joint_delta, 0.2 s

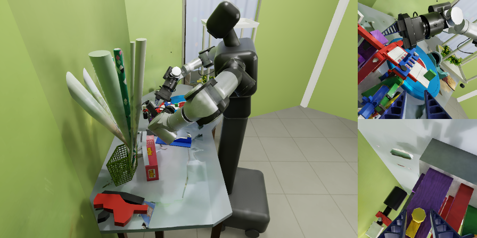R joints -46 -52 54 -85 -110 30 -8, 450 -48 127, 34 71 -61, -87 -1 -49, 30. L joints -49 88 -82 -99 14 -53 1, 328 155 254, 21 -95 -21, -64 -30 70, 24. Camera 58 1124 886, 17 -81 -57, -98 -20 0

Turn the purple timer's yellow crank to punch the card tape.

R503504495506495504483470 L500500500500500500500501
